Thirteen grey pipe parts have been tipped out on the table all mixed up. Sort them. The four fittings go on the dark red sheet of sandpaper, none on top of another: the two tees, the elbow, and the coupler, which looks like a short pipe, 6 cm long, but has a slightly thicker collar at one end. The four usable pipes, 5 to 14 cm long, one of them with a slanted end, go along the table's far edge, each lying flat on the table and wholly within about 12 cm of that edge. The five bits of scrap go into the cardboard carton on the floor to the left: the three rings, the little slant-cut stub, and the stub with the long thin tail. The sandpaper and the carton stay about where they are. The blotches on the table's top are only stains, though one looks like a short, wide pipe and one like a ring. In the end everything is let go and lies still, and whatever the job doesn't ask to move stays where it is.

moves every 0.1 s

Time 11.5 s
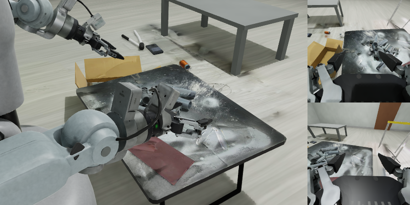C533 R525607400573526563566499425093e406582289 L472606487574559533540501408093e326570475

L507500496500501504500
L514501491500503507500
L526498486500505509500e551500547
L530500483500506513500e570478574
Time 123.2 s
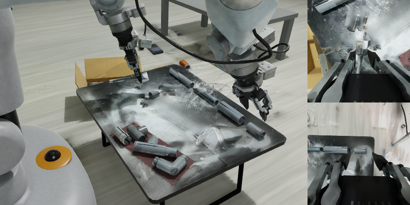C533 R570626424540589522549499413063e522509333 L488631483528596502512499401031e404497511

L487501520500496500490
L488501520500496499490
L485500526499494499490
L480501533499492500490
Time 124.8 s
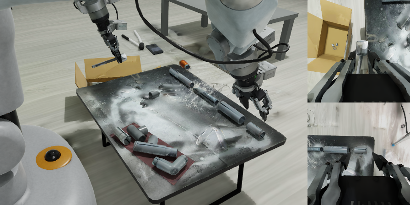C533 R570626424540589522549499413063e522509333 L465631525530595509542495410031e373499515

L487501523500495500490e493496499
L489503522500495499490e497496499
L486504529500493499490
L480506535500491499490
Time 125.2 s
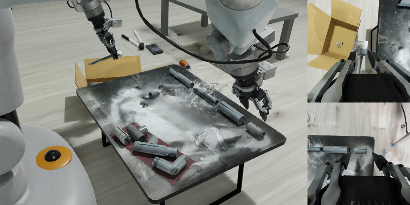C533 R570626424540589522549499413063e522509333 L460632535530595511550494414031e369499514

L488504523500495499490
L489507522500494499490
L487511527499492499490
L482514533499491499490
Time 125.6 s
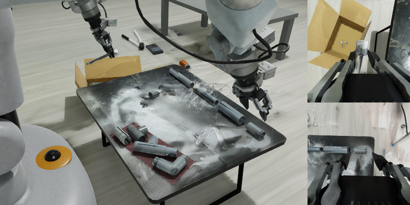C533 R570626424540589522549499413063e522509333 L454635545531594513558492419031e367502515

L488508523500494499490
L489512521500493499490
L489519523500492498490
L485523529500491499490
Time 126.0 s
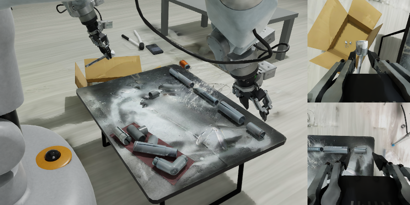C533 R570626424540589522549499413063e522509333 L450641555531594515566490426031e367505515

L491514519500494499490
L494516518500494499490
L495524518499492498490
L490530523500491498490
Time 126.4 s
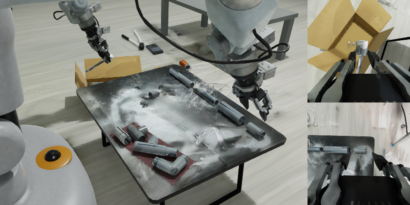C533 R570626424540589522549499413063e522509333 L447650562532593518574487433031e372510516

L492519516500494499490
L494521513500494499490
L499528513500493498490
L495535513500492499490
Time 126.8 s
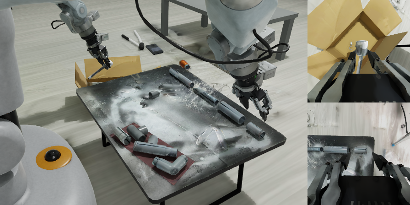C533 R570626424540589522549499413063e522509333 L445660567532592520580485442031e377517517

L496522511500495499490e505520500
L498522509500495499490e504522499
L499529509500493498490
L498536507500493498490
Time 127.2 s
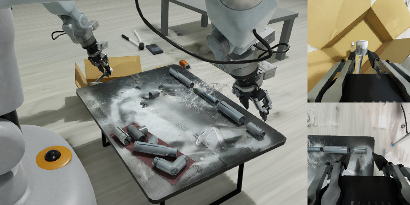C533 R570626424540589522549499413063e522509333 L444671570533592522584482449031e381527517

L499523507500495499490
L499523507500496499490
L502530506500494498490e505534493
L500537503500494499490e504541490
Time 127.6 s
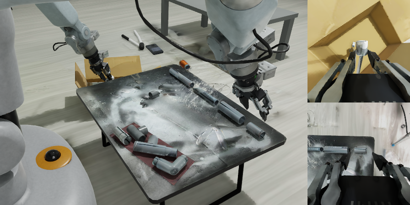C533 R570626424540589522549499413063e522509333 L445683572533591524587480456031e386538514

L499523504500495499490
L501522505500495498490
L502530506500494498490
L500532502500495499490e504539484
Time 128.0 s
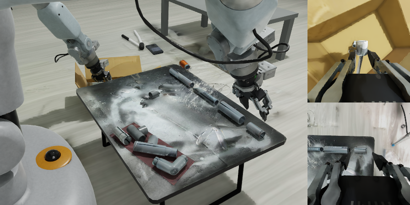C533 R570626424540589522549499413063e522509333 L446694572533591526590477462031e389551510

L499522505e499533485
L498516508
L500509505500499499514
L500503502500499500512
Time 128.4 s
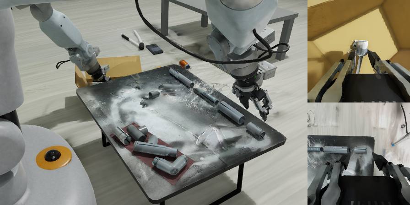C533 R570626424540589522549499413063e522509333 L446700574534590526590477464036e390560506

L498499503501499500510
Le493503499
L503486501500502501500e487489507
L504474500499503502500
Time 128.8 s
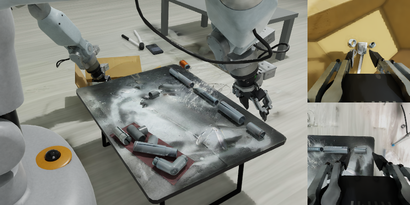C533 R570626424540589522549499413063e522509333 L445697575532591526591478464042e387557507

L511456500500509505500
L515449495500515508500
L519446490500516508500
L518448486501516508500
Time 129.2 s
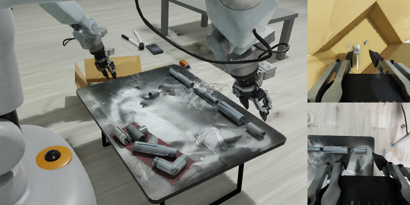C533 R570626424540589522549499413063e522509333 L449677573526594521584489447042e382540514

L518450481500516507500e484468507
L519450478499516507500e485473505
L520452478499516506500
L522454478500517506500
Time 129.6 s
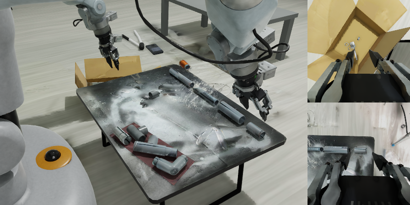C533 R570626424540589522549499413063e522509333 L455658564519597514571497430042e379527516

L519457476500518507500
L519458474499518507500
L520458472499518506500
L518457472500519507500
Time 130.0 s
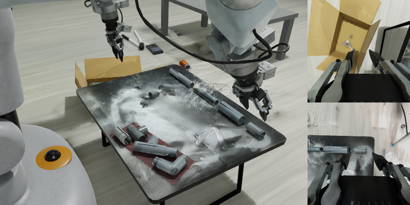C533 R570626424540589522549499413063e522509333 L463641551512599507551500414042e388509516

L513462472499517507500e548438483
L513466473499515506500e546446478
L506481486501509504500
L502495497501504501500
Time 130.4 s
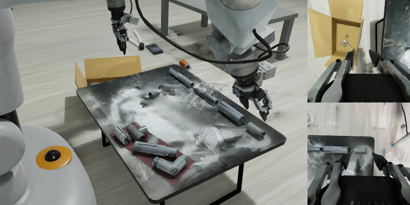C533 R570626424540589522549499413063e522509333 L467631542506600504537501407042e402491510

L498502500
hold
L503500500
L503500500
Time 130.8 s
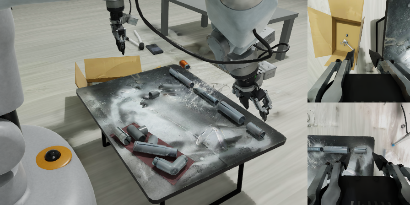C533 R570626424540589522549499413063e522509333 L466631542506600504537502407042e402491510

L502500499
hold
hold
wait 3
L506500488501498499500
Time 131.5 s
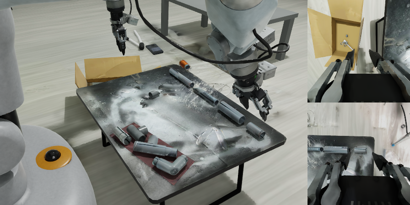C533 R570626424540589522549499413063e522509333 L467631542506600505537502407042e402491510

L512500475502496499500
L516499464501496498500e515486490
L517499463501496498500e518484488
L511500466501496499500
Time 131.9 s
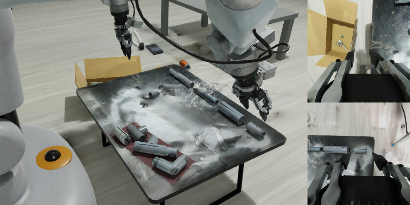C533 R570626424540589522549499413063e522509333 L473631530509599508544503410042e407487507

L505500479
L508499478500497499500
L514498473502495498500e510494494
L517499463501496497500
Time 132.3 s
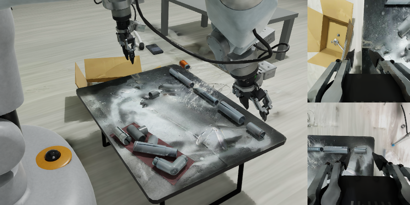C533 R570626424540589522549499413063e522509333 L478631520511599510550503413042e410486505

L509499476
L507500478500498499500
L513499473501496498500
L516499463501496498500e499514506
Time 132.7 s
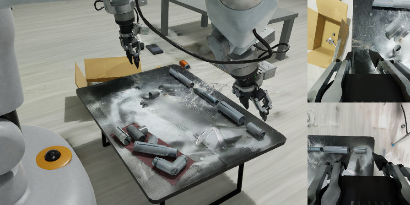C533 R570626424540589522549499413063e522509333 L482630510513598513555504416042e413485504

L508500476e490519512
L508501475499497498500
L513500472501496498500
L515500463500496498500e505520505
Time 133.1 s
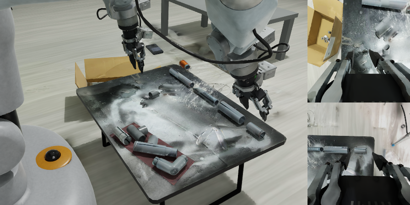C533 R570626424540589522549499413063e522509333 L487630499515598515559503420042e413491506

L509500476e493525511
L508501477499497498500
L512500472501496497500
L513500467501497498500e507524502
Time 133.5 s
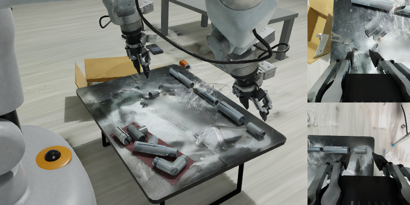C533 R570626424540589522549499413063e522509333 L492630489517597517564502423042e415498507

L508501476500498499500e499529507
L508501481499497498500
L508499484
L506500484500499499500e500521503
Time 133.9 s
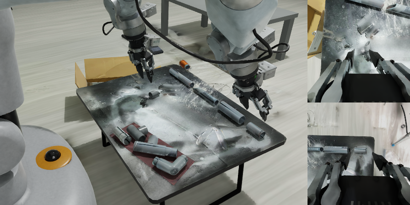C533 R570626424540589522549499413063e522509333 L495630482518597518566501425042e416505508

L504501489e495527506
L502502490499498500500
L504499491
L504499492500499499500e497519502
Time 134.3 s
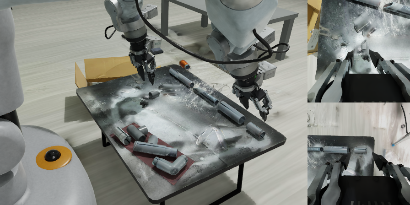C533 R570626424540589522549499413063e522509333 L496630479519596518568501426042e416512509

L504500493e494525504
L502502492499498500500
L503500494
L502500498e497509501
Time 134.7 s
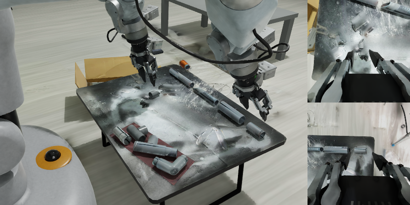C533 R570626424540589522549499413063e522509333 L497630476519596518569500427042e415518510

Le496509502
hold
hold
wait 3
L503511502500499499500
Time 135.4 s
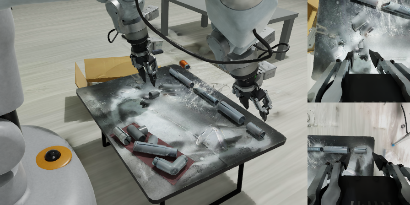C533 R570626424540589522549499413063e522509333 L498631476519596518569500428042e414521510

L505522504
L502527505e501527498
L503526505e499530498
L502521503
